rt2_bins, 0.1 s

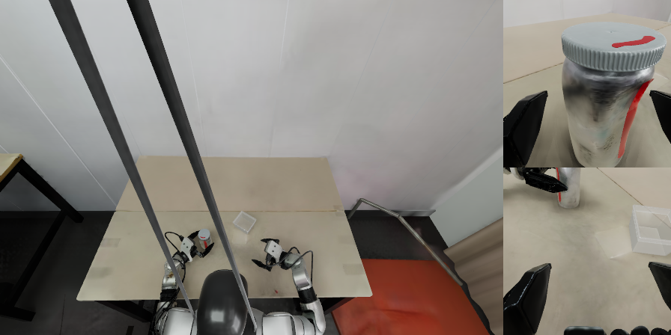R 285 -90 100, 40 82 -41, 91 -40 8, 85. L 345 148 60, 78 -62 -11, -62 -79 2, 86. Camera -79 -41 1030, 67 0 -75, 4 -100 3

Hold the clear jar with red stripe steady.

0 128 128 128 128 128 128 1 128 128 128 129 128 127 119
